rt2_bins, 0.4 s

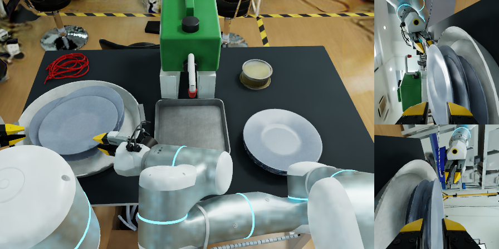R 590 270 106, 35 88 -31, 22 24 94, 24. L 623 499 115, 40 -89 -23, -8 21 -97, 24. Camera 57 38 845, 63 -2 -78, -2 -100 1

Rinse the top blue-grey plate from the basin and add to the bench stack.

0 130 133 125 128 128 128 211 128 128 128 128 128 128 210
